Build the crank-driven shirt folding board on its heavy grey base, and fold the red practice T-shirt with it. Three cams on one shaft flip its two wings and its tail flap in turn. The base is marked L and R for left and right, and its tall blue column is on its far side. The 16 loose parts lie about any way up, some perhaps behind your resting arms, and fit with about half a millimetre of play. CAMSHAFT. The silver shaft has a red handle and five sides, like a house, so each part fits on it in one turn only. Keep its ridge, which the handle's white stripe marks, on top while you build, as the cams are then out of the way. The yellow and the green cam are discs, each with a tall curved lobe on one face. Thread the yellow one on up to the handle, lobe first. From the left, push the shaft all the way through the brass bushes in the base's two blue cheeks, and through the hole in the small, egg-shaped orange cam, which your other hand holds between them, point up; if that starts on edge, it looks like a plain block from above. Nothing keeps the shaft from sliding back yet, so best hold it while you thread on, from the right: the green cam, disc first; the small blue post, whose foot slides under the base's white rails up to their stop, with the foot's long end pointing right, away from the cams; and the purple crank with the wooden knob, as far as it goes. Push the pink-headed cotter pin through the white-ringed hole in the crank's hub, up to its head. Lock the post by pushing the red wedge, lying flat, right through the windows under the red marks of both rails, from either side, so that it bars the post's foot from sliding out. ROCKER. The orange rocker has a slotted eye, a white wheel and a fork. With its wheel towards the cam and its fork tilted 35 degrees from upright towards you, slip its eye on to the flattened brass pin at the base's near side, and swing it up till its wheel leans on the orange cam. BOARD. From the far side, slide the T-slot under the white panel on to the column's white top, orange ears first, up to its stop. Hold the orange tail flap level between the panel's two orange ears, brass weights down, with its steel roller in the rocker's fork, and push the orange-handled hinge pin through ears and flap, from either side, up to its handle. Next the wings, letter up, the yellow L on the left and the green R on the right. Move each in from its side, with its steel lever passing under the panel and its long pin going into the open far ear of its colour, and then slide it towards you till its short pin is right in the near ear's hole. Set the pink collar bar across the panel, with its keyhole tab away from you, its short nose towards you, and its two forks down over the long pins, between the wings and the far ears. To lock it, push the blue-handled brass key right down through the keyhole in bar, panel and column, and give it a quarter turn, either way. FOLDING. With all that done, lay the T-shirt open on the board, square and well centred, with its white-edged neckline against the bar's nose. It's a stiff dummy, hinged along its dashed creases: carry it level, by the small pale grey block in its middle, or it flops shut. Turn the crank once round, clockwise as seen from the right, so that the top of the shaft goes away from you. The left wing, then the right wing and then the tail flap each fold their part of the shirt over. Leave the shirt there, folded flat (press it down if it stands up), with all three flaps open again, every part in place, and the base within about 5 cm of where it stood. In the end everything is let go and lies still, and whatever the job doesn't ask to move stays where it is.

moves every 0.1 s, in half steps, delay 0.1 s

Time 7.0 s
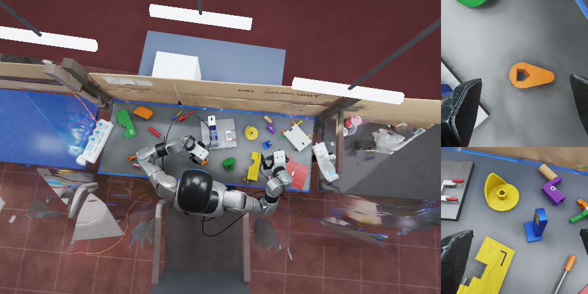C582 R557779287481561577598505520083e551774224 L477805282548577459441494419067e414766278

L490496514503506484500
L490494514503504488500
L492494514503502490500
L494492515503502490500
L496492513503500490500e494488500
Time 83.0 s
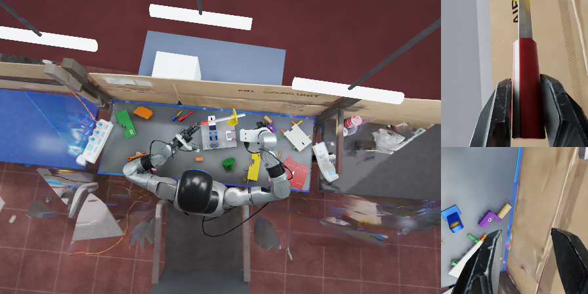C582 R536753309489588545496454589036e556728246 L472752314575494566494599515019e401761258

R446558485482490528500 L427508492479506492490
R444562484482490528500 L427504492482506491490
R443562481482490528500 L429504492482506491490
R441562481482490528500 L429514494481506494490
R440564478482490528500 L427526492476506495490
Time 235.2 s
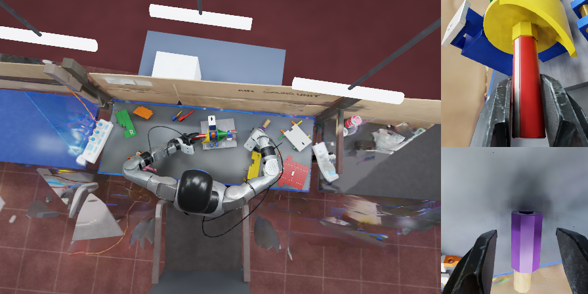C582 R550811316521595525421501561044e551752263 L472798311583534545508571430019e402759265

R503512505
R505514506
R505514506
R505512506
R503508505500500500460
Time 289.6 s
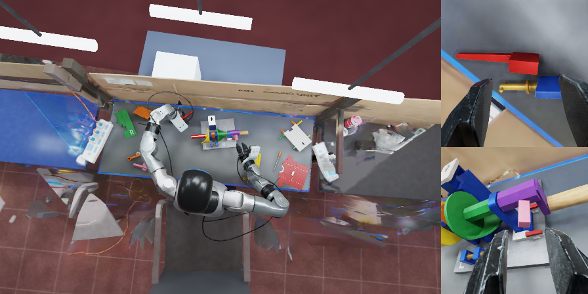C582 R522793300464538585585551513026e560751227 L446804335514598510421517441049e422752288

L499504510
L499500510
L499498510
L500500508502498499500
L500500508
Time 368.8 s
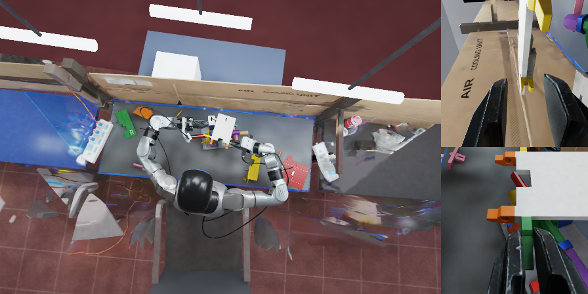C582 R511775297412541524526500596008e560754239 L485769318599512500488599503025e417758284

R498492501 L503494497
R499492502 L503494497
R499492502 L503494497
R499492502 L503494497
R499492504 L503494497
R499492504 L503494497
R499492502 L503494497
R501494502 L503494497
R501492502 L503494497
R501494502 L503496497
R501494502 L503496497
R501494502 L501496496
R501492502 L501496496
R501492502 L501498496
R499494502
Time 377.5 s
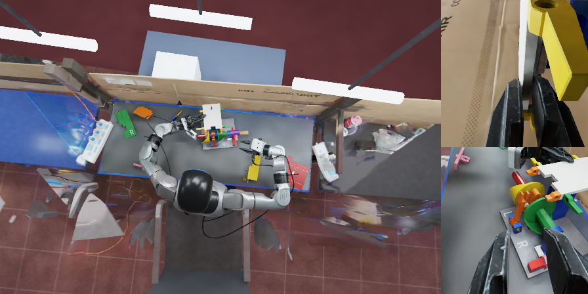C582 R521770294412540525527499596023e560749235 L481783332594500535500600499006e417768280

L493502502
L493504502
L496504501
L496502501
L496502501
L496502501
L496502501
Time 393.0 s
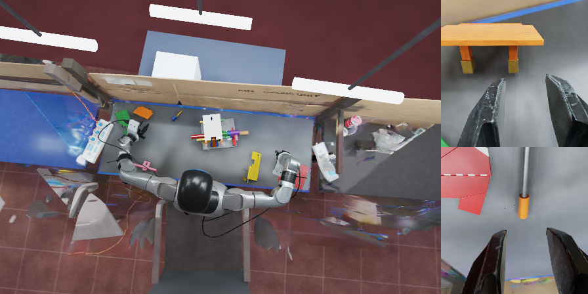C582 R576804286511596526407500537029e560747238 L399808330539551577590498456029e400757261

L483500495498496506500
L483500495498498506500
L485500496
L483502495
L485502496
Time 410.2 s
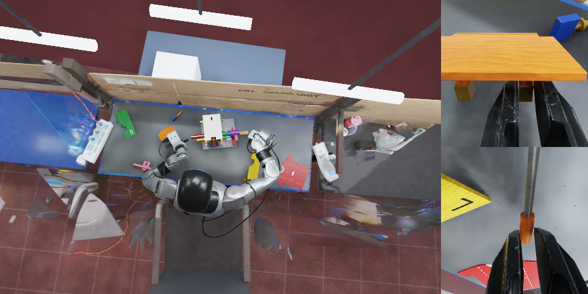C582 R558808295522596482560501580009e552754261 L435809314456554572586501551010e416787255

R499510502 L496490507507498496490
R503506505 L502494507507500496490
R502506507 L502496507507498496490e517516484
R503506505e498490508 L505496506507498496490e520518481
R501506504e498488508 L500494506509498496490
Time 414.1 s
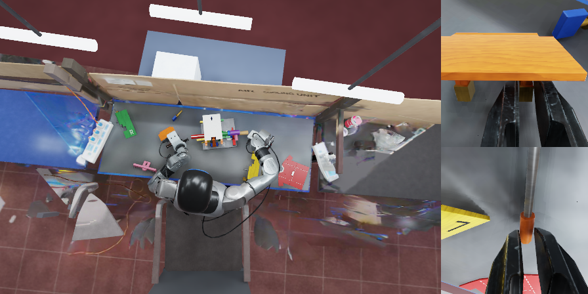C582 R558812295522596482563501578009e551753264 L434811315456552573585499552010e422792250

R503498505 Le518512487
R503498505
R501498504 L492498500
R501500504e498488506 L496500499
R501502504e498488506
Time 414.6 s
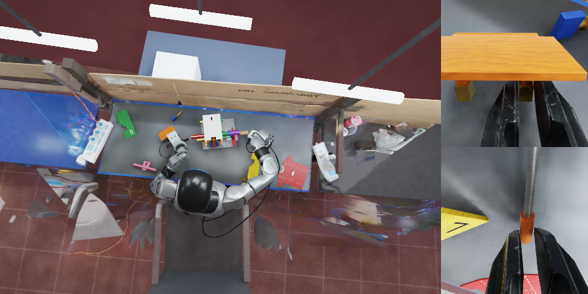C582 R558812296523596482563500578009e550753264 L435811316456552573585498552010e424793248

R499502502 Le518510487
R502504501 Le521510483
R501502502 L497502497
R501502502 L492498500
R500504500
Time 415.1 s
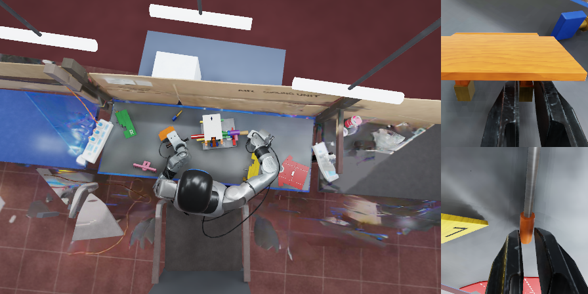C582 R558813295522596482563500578009e550752265 L434811316456552573585498552010e427794246

R500504500500498500491 L501506498
R499504502 L501512498e518508487
L501516498e521508483
L495512496
R502502501 L494510498
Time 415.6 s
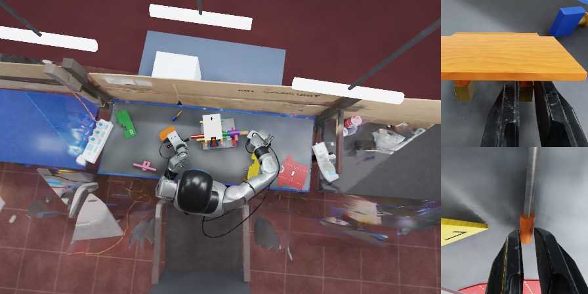C582 R557814295522596482562501578009e550753265 L435812316456552574585498552010e429795245

L499512496
L501514496
R500500500 L501512496
L503510497
L501506496e510504493
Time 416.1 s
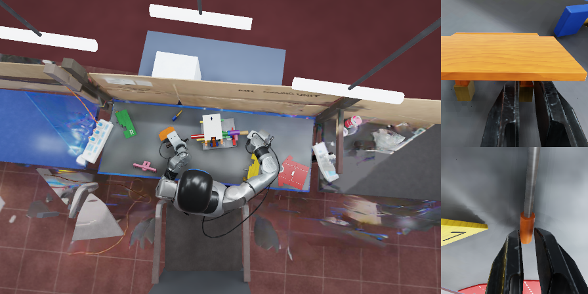C582 R558814295522596482562501578009e550753265 L434813316456551574585498552010e430795244

L503506497e510504493
L501504496
hold
L501502496
L501504496
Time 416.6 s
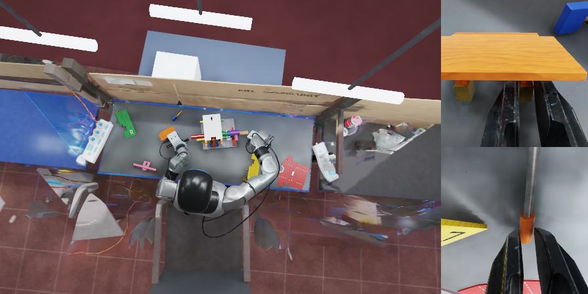C582 R558814295522596482562500578009e550753265 L434814316456552573585499552010e431795244

L501504496
L501504498
L501504498
L501504496
L503504497
L503504497
L503504497
L503504497
L503504497
L502504499
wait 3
L500500500500500500517
L502500501500500500517
L507492490500500500513
L514484479
L523472465
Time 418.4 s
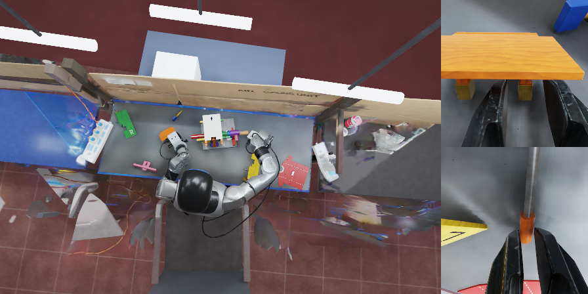C582 R558814295522596482562500578009e550753265 L435813314456552573585499552025e431796243

L527468456e528506468
L512450458501504502500e523504471
L493432465503506505500
L482432474503506505500
L489454480505518510500
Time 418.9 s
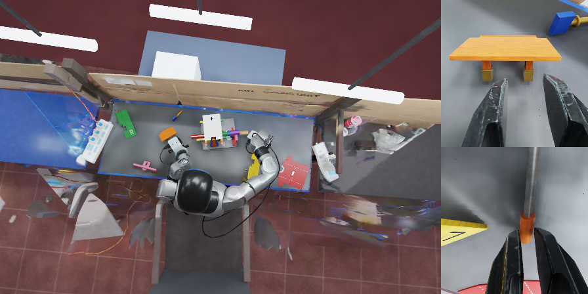C582 R558814295522596482562500578009e550753265 L437802306456550575586499551025e432795238

L489470487509528519500e459486468
L491478489512536524500e440474456
L493478494514536523500
L495478496514538523500
L497476497517538521500
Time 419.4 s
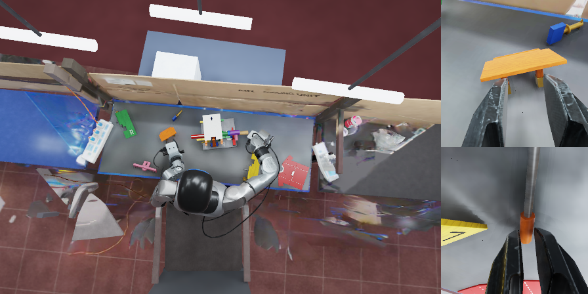C582 R558814295522596482562500578009e550753265 L433798304468539587595513529025e421789231

R500500500500500500517 L499472498517538520500
R500500500500500500517 L497474497518536518500
R497486503500500500513 L494476500519536520500
R493472504 L487478501519534522500
R489452509 L485482500518536524500e459428490
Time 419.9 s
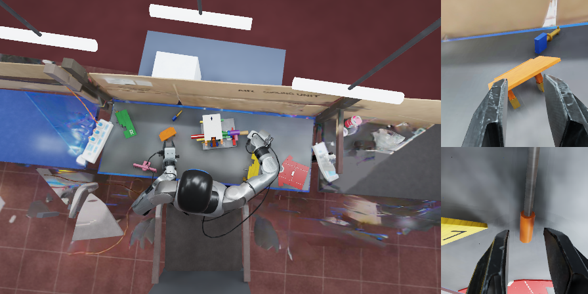C582 R557813296522596482563500578025e550752264 L432795303490526596596527503025e407775225

R487444511 L487480501520536524500e466432496
R492458506502502513505 L487484501520536524500
R500476500504504528505 L485484502518534524500
R501488496508506544500 L484488499518536526500
R498490499511504547500 L484490499517536528500
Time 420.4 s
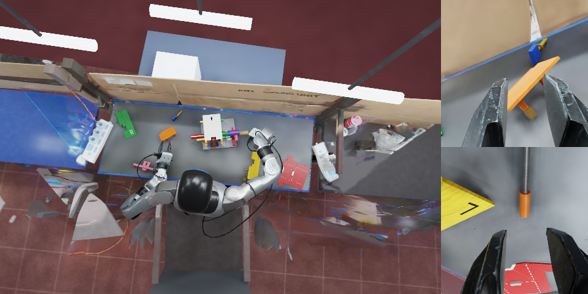C582 R557805295509598483565507576029e553747262 L430792302514515598588544481025e401763224

R500492500515502548500 L482492499515536527500
R499492502520502547500 L482494499515536527500
R502492501525500545500e517492463 L482496499515534527500
R506490502527500543500e514492465 L482498499515534527500
R506494500532498540500 L482500499515534527500
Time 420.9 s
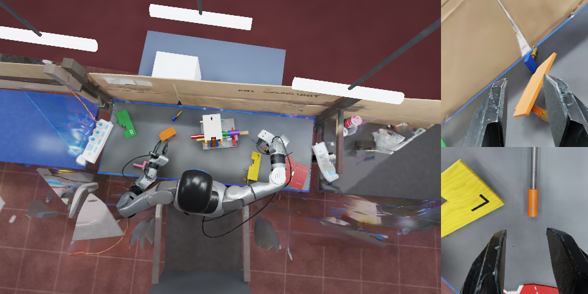C582 R559804293474596497562519576029e557747252 L428792301541509591568564463025e399759227

R509502496533500539500 L479500500515534527500
R510496503541500532500 L477502500513534527500
R510494507545500532500 L477502500513534527500
R510492507547502526500 L477504500513532527500
R511492512550506523500 L478508498513532527500
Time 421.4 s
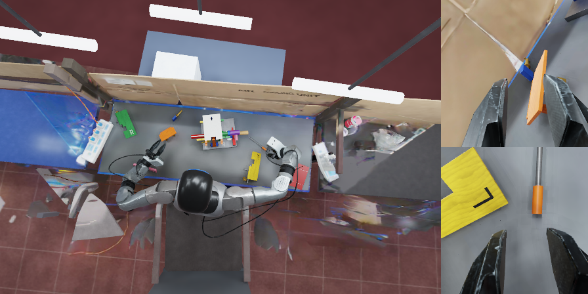C582 R562806290453587518559515579029e559749245 L427792301561509578545578456025e398761233

R505492512541506518500 L477516500508522521500
R506490514532506511500 L477522500502512515500
R502492513523504507500 L477522502500504508500
R504496507515504504500 L478514504
R503496505513504504500 L480512505501498504500
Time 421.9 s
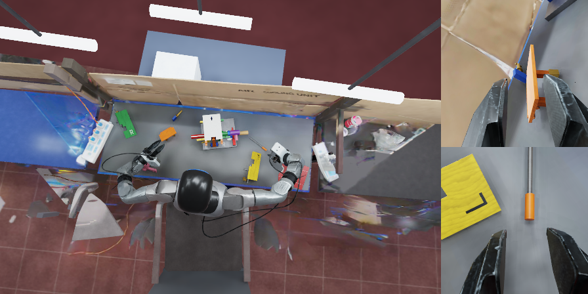C582 R562806291447577535560505580029e559753242 L425796301571512570531583454025e399765239

R505496504512504503500 L482508505501498504500
R506498502509504505500 L481506507503498505500
R505498504509504505500 L481504507503498503500
R506498502510504503500 L481504507503498503500
R504498499506504502500 L481500507
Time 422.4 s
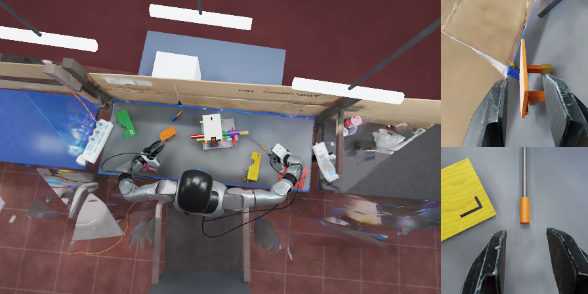C582 R562807291445573541561501579029e559754241 L425799301573513567528584453025e400768241

R504498501 L482496505
L484492506502494501500
R502496501 L485490508504494501500
L485490508504494501500
R504498499 L485490508504494501500
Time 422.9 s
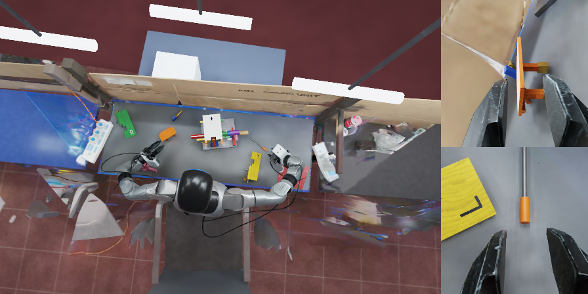C582 R562806291445573542561501579029e559754241 L425800301573514567527584453025e400769242

R504498499 L485490508504494501500
R504498499 L485490508504494501500
R504498499 L486492506502494501500
R504498499 L488494507
R504498499 L488492507
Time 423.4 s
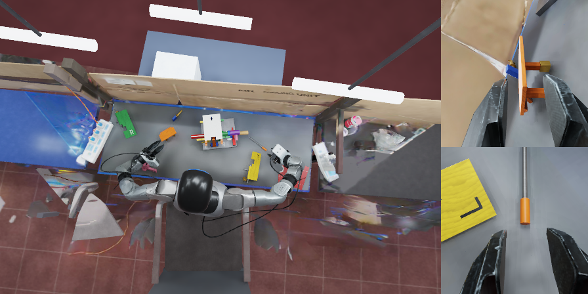C582 R562806291445573542561501579029e559754241 L424800301573514567527584453025e400769242

R504498499 L490492507
R504498499 L490492505
R504498499 L490492505
R504498499 L490494505
R504498499 L490492507
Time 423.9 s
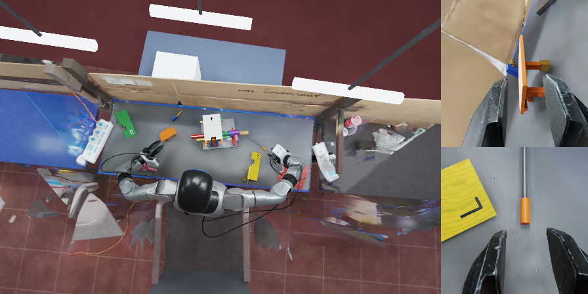C582 R562806291445573542561501579029e559754241 L424800301572514568528584453025e400769242

R504498499 L490494507
R504498499 L490494507
R504498499 L490492507
R504498499 L490494505
R504498499 L490494505
R504498499 L490492505
R504498499 L490494505
R504498499 L490492505
R504498499 L490492505
R504498499 L490492507
R504498499 L490492507
R504498499 L490492507
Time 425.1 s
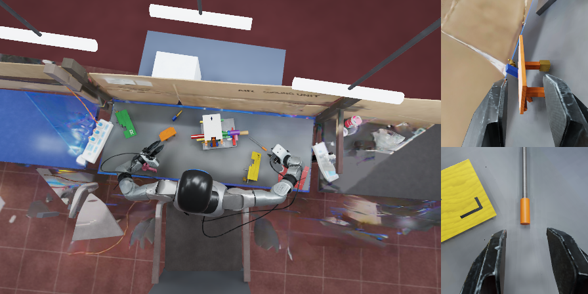C582 R562806291445572542562501579029e559754241 L424800301572514568528584453025e400769242

R504498499 L488492507
R504498499 L488492507
R504498499 L487490511504494501500
L485488515504492501500
L487490517504492501500
R504498499 L491490516504494499500
L494496513
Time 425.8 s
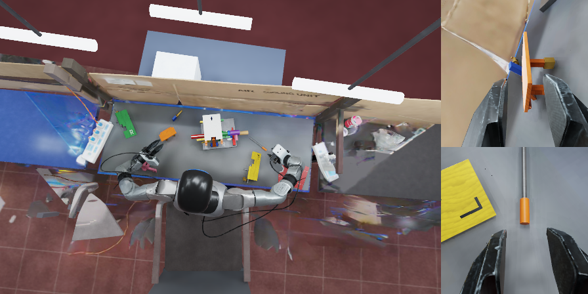C582 R562806291445572542562501578029e559754240 L424799303571513569528585455025e400769242

L494496513
L495500509
L495500509
L499500512
L502500513e498492508
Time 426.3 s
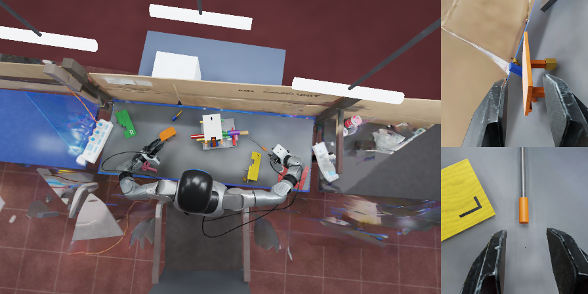C582 R562806291446572543562501578029e559755241 L425800304571513569528585455025e400769243

R489514509 L502500513e498492508
R481526515501498498500 L501498511
R477530516 L499498512
R476530512 L499496512
R480524511 L498496514502498501500
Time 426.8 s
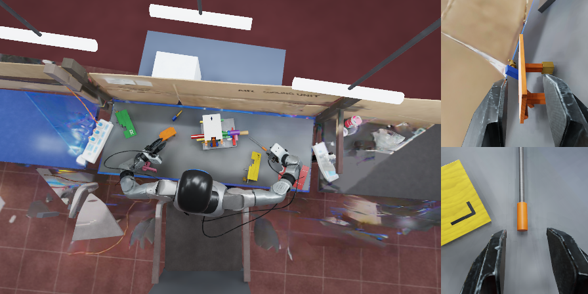C582 R560810294446572544562499578029e559756242 L427801305571513569528585455025e400769244

R483522510 L499496512
R486514506 L495496511
R490512505 L491496508
R491512504 L493496509
R488512505 L493496509
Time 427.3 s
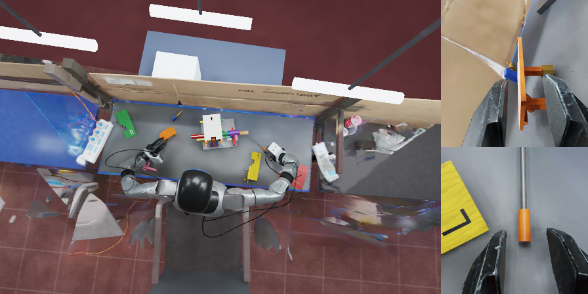C582 R558812295446572543562500578029e558758243 L428802306572514568527585454025e400770245

R490512505 L495496511
R490512505 L495496509
R490512505 L495496509
R491510504496498499470 L495494509
R493506502498498499470 L496494507
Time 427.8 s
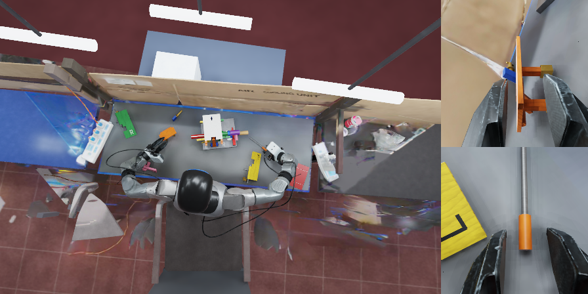C582 R557814296446572543562500578016e558759243 L429802306572514568527585454025e401770245

R494504500498498499484 L494494507
R494504500498498499491 L492494506
R494504500498498499491 L490494505
R494504498498498499492 L490494505
R494504498 L490494505
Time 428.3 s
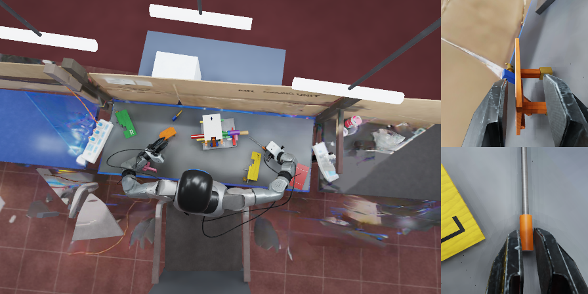C582 R557814297446572543563500578009e558759244 L429802306572514568527585454025e401770245

R494504498 L490494505
R497504497 L490494505
R497504497 L490494505
R495504496 L490494505
R494504498 L492494506
R497504497 L494494507
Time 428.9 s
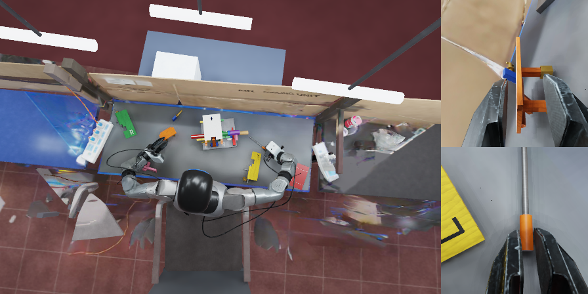C582 R557814297446572544563499578009e558759244 L428802306571513569528585455025e401770245

R497504497 L496496505
R494504498 L497498503
R496504499 L497498503
R494504498
R494504498
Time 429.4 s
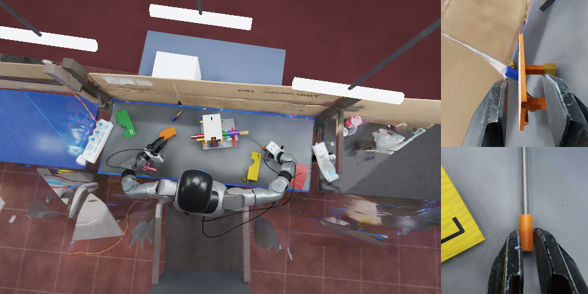C582 R557814297447572544563499578009e558759244 L428802307571513569528585455025e401770245

R494504498
R496504499
R496504499
R494504498
R494504498
R494504498
R494504498
R494504498
R494504498
R494504498 L511502512
R494504498 L522504519
R494504498 L523504521
R494504498 L522506517
R494504498 L518506516
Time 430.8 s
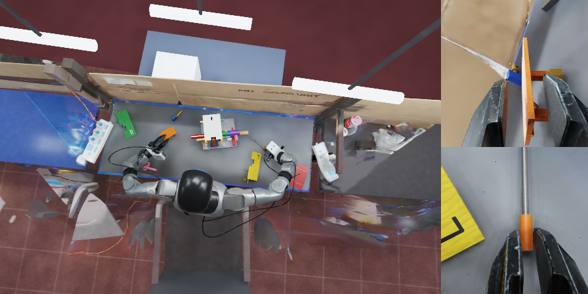C582 R557814297447573544563499578009e558759244 L431802310571513569528585456025e401771246

R494504498 L518506511
R496504499 L514504510
R496502499 L512502508
R496502499 L512502508
R496502501 L512502508
